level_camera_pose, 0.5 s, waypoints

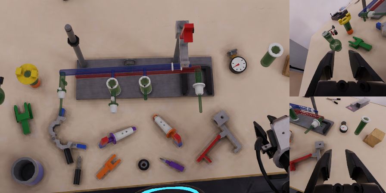R 260 835 186, -29 54 79, 92 -7 39, 31. L -348 855 166, 18 29 94, 79 52 -31, 31. Camera 927, 0 96 28, 100 0 0
R565709297471554579592493539031 L413714292518529594579552469031

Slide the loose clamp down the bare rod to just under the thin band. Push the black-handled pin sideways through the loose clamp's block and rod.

R554717287467582546581499559030 L424706285543542580528578444030
